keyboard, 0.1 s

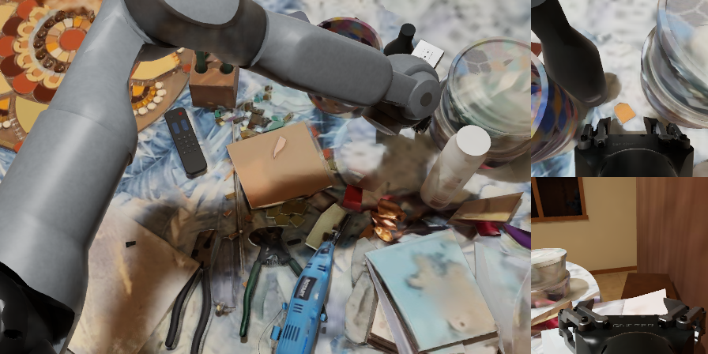R 467 836 130, 58 26 77, 80 2 -61, 102. L 254 959 537, 24 90 37, 83 0 -56, 51. Camera 993, 0 92 40, 100 0 0

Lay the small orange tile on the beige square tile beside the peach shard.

L> d1 f1 w1
